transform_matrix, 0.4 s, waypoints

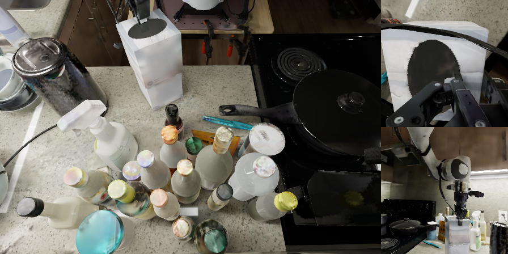R 474 -179 245, 10 7 -99, -84 -52 -12, 28. Camera 936 -54 592, -45 0 -90, 0 100 0
matrix: 0.527 -0.843 0.103 0.474 -0.850 -0.523 0.066 -0.179 -0.002 -0.123 -0.992 0.245; gripper: 0.028

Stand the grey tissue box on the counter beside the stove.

matrix: 0.525 -0.850 0.039 0.474 -0.851 -0.524 0.026 -0.180 -0.001 -0.047 -0.999 0.274; gripper: 0.027
